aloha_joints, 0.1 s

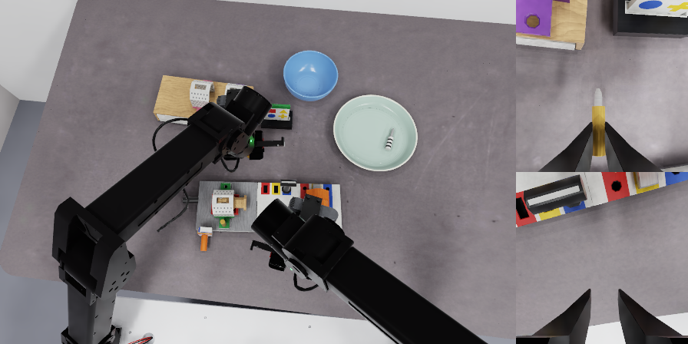R joints 52 97 76 -68 1 63, 188 -64 85, -1 0 -100, -19 -98 0, 22. L joints -32 125 105 -52 0 -35, 423 50 55, 26 -15 -96, 5 -99 16, 9. Camera 144 5 763, 31 3 -95, 9 -100 0
[-0.550, 2.190, 1.824, -0.905, -0.005, -0.610, 0.10, 0.913, 1.701, 1.320, -1.185, 0.013, 1.103, 0.24]

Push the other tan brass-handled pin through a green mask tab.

[-0.507, 2.224, 1.928, -1.063, 0.110, -0.702, 0.00, 0.913, 1.701, 1.320, -1.185, 0.013, 1.103, 0.24]
